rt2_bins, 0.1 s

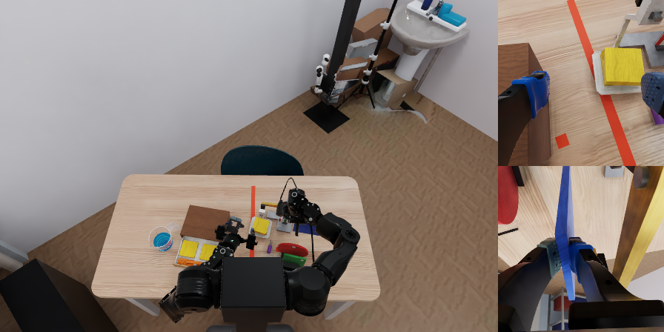R 317 -194 184, 1 -30 -95, 98 -18 6, 8. L 302 45 154, 79 -25 -56, -30 -95 1, 82. Camera -180 -2 1279, 57 1 -82, 1 -100 -1

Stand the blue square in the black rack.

0 128 128 128 128 128 128 255 128 128 128 128 128 128 37
